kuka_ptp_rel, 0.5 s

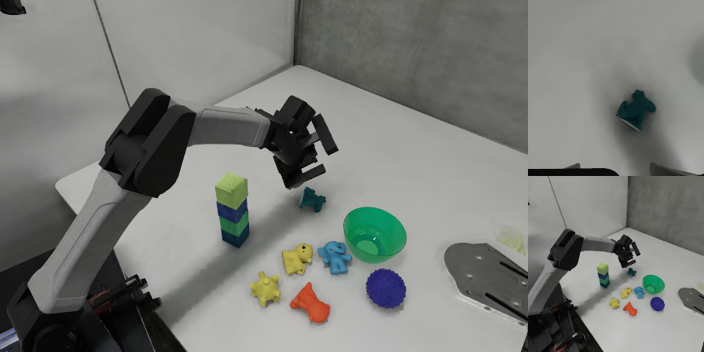R joints -2 141 112 -23 0 33, 591 8 148, 62 -1 -78, -44 -83 -34, 74. Camera 93 -361 718, 53 50 -69, 68 -73 0

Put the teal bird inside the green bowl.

PTP_REL {A1 -0.22, A2 5.25, A3 2.42, A4 2.83, A5 1.38, A6 5.77}
GRIP(73.6)
